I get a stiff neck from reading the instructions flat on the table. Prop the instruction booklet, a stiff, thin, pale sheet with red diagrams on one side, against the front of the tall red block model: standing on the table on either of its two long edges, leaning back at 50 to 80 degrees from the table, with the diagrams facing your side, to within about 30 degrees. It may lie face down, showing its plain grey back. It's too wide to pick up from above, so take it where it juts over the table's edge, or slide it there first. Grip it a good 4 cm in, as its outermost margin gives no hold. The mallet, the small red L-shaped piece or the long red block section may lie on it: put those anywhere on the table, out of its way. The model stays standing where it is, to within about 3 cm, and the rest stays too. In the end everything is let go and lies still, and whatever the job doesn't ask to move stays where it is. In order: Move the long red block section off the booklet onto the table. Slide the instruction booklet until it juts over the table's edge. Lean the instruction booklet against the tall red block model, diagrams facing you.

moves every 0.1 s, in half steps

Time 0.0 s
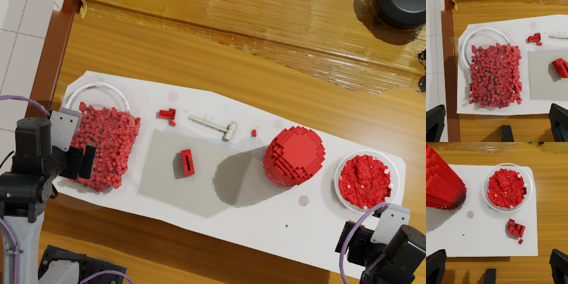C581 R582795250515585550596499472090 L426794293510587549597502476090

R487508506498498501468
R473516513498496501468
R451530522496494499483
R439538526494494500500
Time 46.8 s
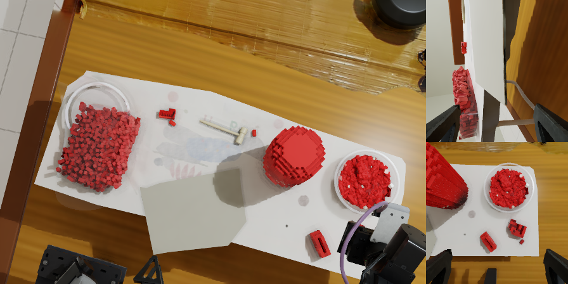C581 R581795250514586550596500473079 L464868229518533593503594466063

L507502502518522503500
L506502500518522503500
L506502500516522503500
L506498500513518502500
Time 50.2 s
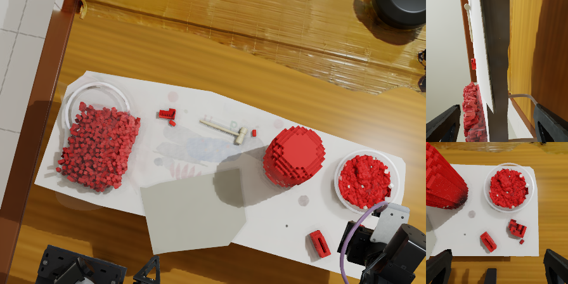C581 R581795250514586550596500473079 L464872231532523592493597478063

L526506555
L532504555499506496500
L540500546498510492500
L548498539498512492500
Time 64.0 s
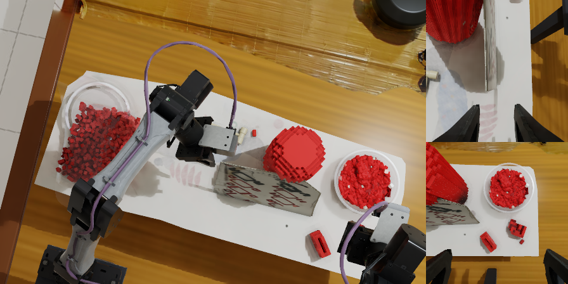C581 R581795250514586550596500473079 L500825288548579462479469407029

L496472487500500494500
L494472489500500494500
L496476493
L497486497
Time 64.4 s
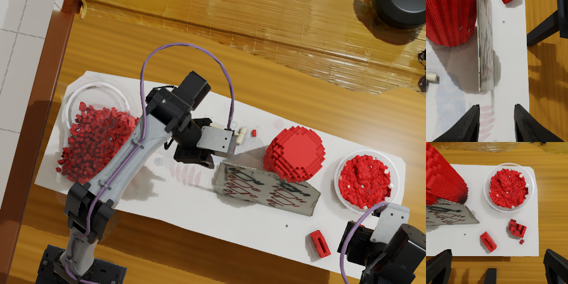C581 R581795250514586550596500473079 L500822287550578463478470407029

L497496499
hold
hold
hold
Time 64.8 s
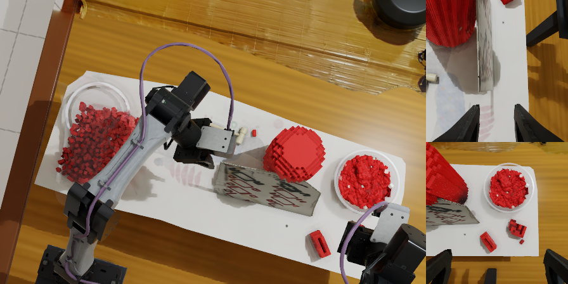C581 R581795250514586550596500473079 L500821287550578462478470407029

hold
hold
hold
hold
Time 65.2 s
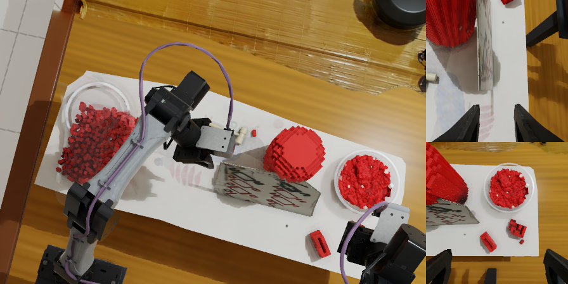C581 R581795250514586550596500473079 L500821287550578462478469407029

hold
hold
hold
hold
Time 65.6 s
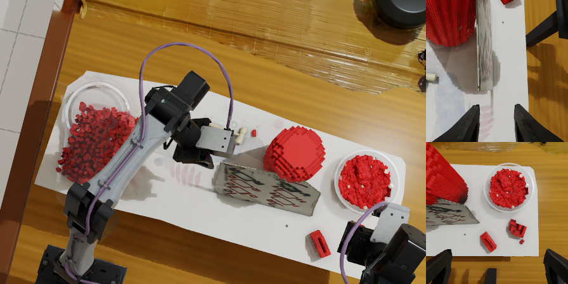C581 R581795250514586550596500473079 L500821287550578462478469407029

done
